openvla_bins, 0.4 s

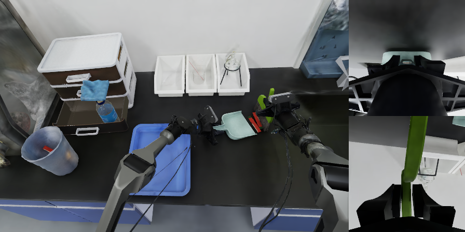R 400 -66 886, -7 -57 82, -98 20 5, 16. L 199 59 943, 83 8 55, -32 -75 58, 26. Camera 852, -9 -58 -81

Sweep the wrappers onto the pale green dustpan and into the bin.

121 130 126 129 135 139 31 128 128 128 128 128 128 0
